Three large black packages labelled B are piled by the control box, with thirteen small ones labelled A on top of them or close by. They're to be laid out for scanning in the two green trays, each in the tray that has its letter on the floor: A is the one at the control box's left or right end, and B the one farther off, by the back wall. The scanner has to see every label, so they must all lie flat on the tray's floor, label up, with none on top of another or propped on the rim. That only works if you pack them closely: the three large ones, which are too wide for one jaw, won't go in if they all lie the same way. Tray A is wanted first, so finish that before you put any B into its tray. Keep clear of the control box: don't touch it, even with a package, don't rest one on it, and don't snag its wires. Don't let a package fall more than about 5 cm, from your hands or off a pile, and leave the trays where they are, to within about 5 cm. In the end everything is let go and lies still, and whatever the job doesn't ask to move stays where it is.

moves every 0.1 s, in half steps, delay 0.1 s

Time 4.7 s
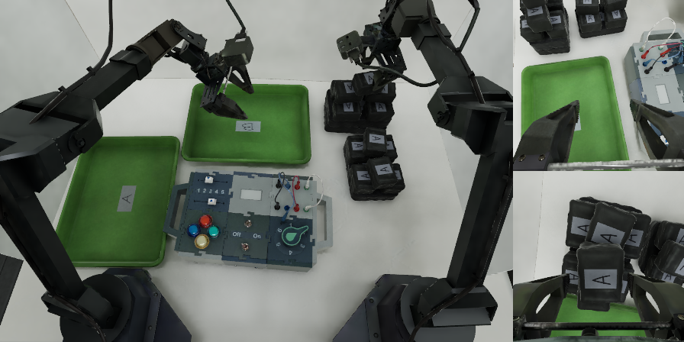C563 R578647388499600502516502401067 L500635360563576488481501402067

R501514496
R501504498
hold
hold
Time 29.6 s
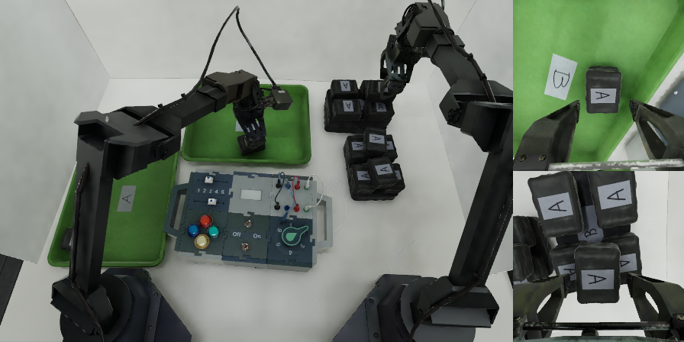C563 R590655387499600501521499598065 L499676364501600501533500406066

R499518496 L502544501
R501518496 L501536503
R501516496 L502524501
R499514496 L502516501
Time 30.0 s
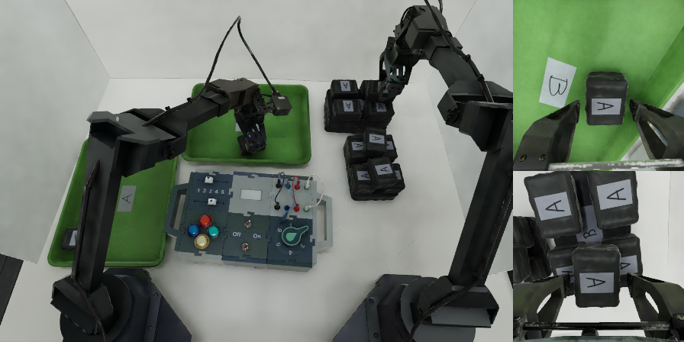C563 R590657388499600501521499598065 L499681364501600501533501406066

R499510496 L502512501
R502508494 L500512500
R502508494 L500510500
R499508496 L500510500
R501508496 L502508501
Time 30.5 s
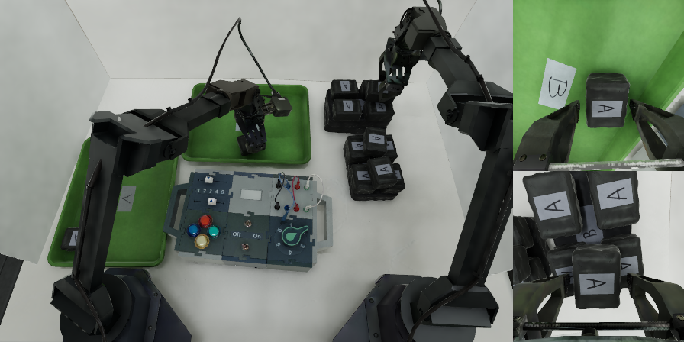C563 R590658387499600501521499598065 L499682364500600501533501406066

R499506497 L503506499
hold
hold
hold
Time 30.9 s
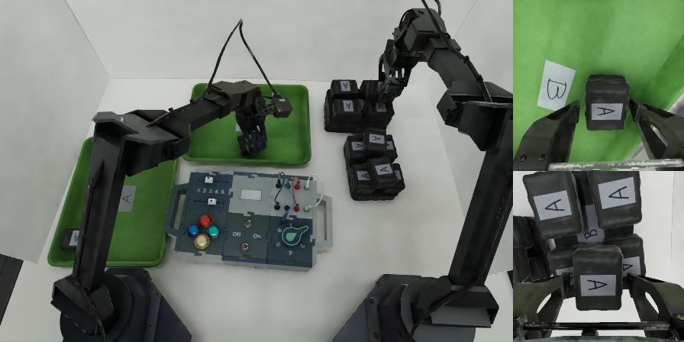C563 R590658387499600500521500598065 L499683364500600501533501406066

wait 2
R501500498500500500469 L500500500500500500469
R500500500500500500469 L498500499500500500469
R502498501501500498482 L498500499500500500481
R500498500500500500483 L500500500500500500484
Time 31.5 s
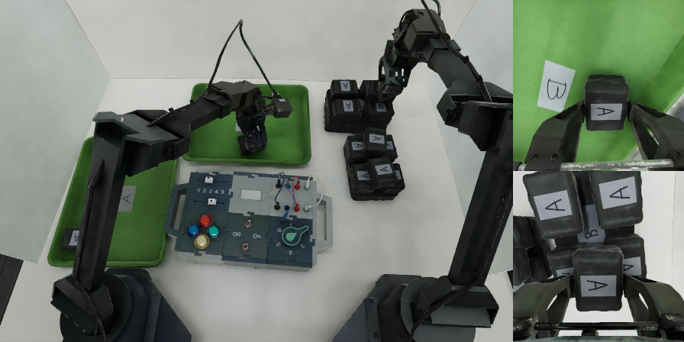C563 R590659387499600500521500598053 L499683364500600501533501406052

R502498501500500500483 L500500500500500500484
L498500499500500500484
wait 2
R499480502 L500482500
R497464501 L500464500
R480448497500498500490 L479428493
R463436496 L464392487
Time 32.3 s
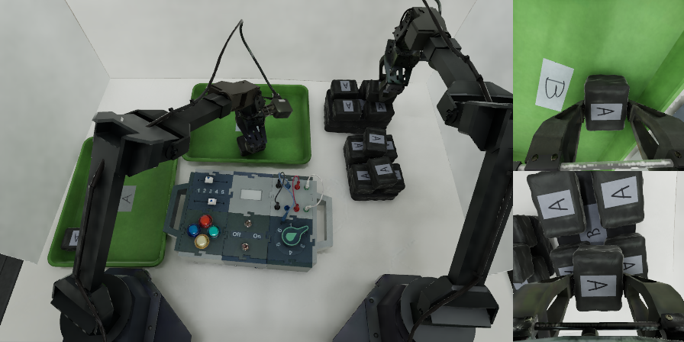C563 R590657386499600498521502598053 L498682363499600500533500406052

R418444486504490499490 L429376473503504497490
R376454480509484499490 L395382461503506497490
R346480469506474500490 L369402452501506498490
R334498465504470499490 L360420447501508498490
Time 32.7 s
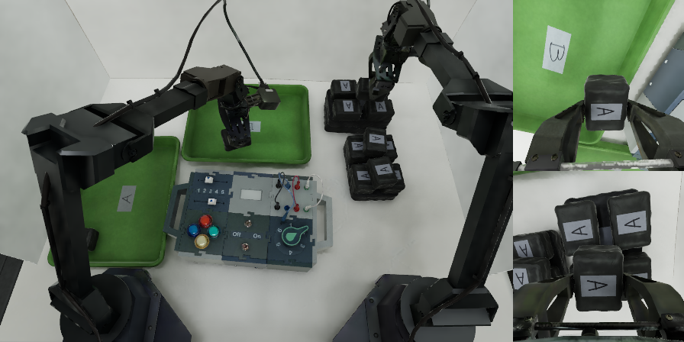C563 R574652382499600498514502599053 L484662356500600500528501404052

R338510460503468499490 L356446439501510498490
R343514460504468501490 L354464434501512498490
R348520462504468501490 L352488431501514498490
R352524463504468501490 L351504431500514500490
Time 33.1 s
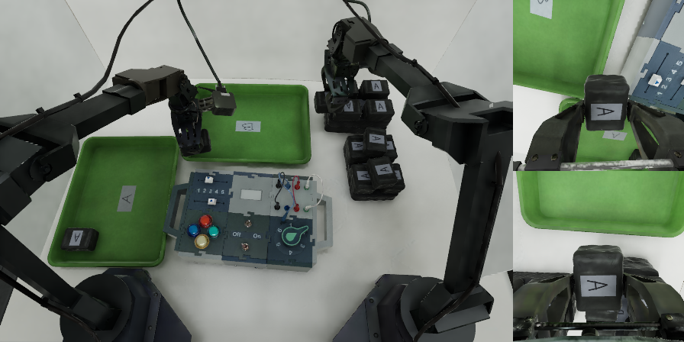C563 R550656377500600498497502600053 L462655347500600501520501402052

R360534464502470501490 L353516429500512500490
R367546462498474499490 L353522429500512500490
R378544466500478500490 L355524430500512500490
R385538472502480501490 L358526429498512499490
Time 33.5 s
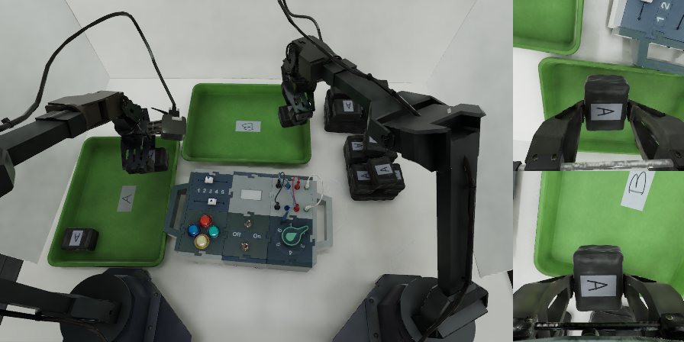C563 R527663371500600499480501598053 L436657336500600502510502400052

R394536476502484501490 L367526432498510499490
R400536476502486501490 L373528432496508499490
R414538480502490501490 L387526437496506499490
R424540482502494501490 L394526440496504499490
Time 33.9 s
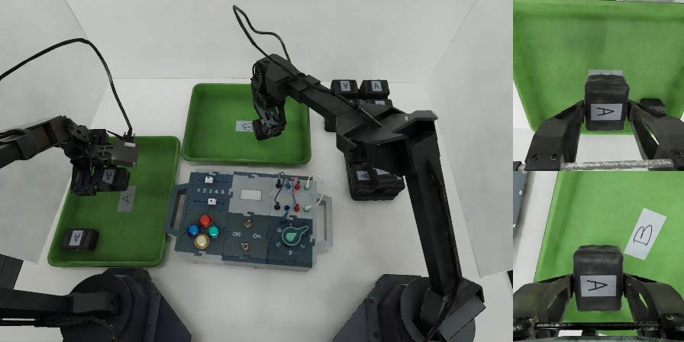C563 R509671367500600499470501596053 L410661324499600502500502400052

R443542488 L408532447
R456542491 L418542450497500497490
R472538496 L441560458
R482534498 L456570463495498496490
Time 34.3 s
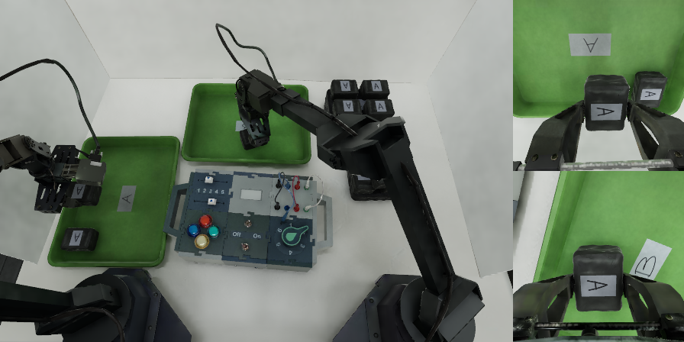C563 R502678365500600499470501595053 L396665318499600503498503400052

R485526499 L480572474495498496490
R486518497 L495570479495498496490
R488508498 L503562484495500496490
R488500498 L506556483495500496490
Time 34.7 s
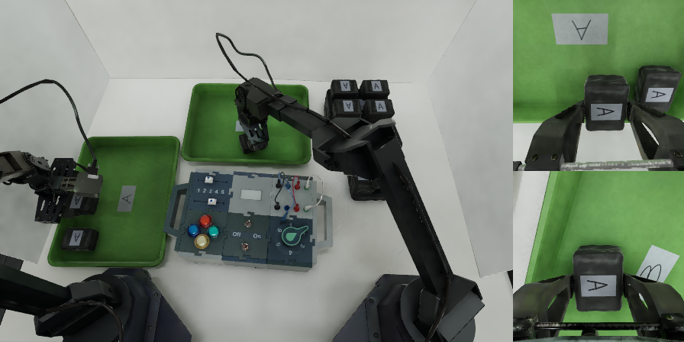C563 R502684365500600499470501595053 L391676317498600503499503400052

R488496498 L506544483495500496490
R488496498 L506536483495500496490
R489496496 L506526483495498496490
R489496496 L507518481493498495490
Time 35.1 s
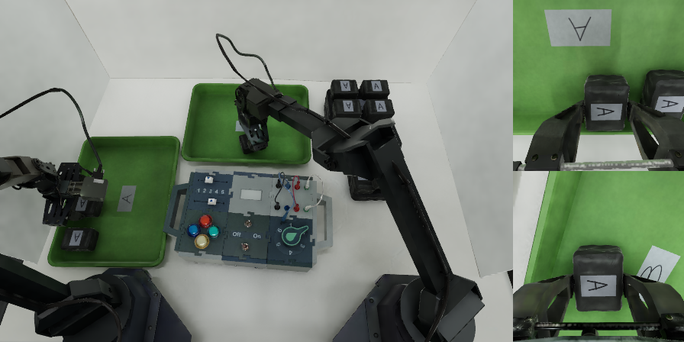C563 R502684365500600499470501595053 L391681317498600504498504400052

R491496497 L507514481493498495490
R492496499 L507512481493500495490
R496496501 L507512481495500496490
L507512481495498496490
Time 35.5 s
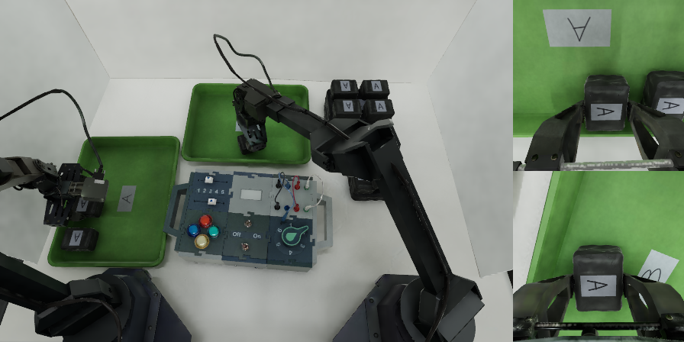C563 R500683365499600500469500595053 L391681317499600503498503400052

L503510484
L501506490
L501502496
L501502498
